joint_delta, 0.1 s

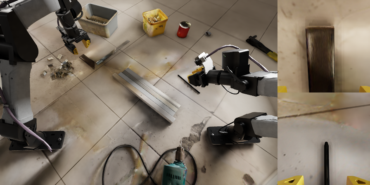R joints 16 66 20 2 -17 -14, 270 -271 71, 59 47 -66, 61 -79 -2, 33. L joints -13 139 130 -82 0 -62, 454 292 76, -2 0 -100, 76 -65 -2, 57. Camera -82 -1 552, 48 -2 -88, -3 -100 1

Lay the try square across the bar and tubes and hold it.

R499497500505504500501 L499494501501499499501
